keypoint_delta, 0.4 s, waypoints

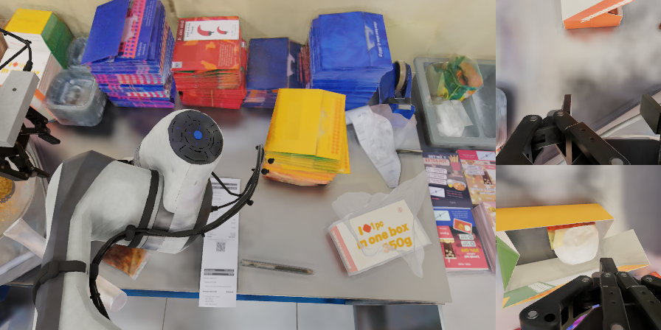R -215 616 253, -46 86 21, -89 -44 -15, 0. L -406 600 282, 26 96 -1, -3 0 -100, 72. Camera 753, 1 91 41, 100 -1 0

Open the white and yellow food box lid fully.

R491490540510508468517514471 L500500500500500504500500496
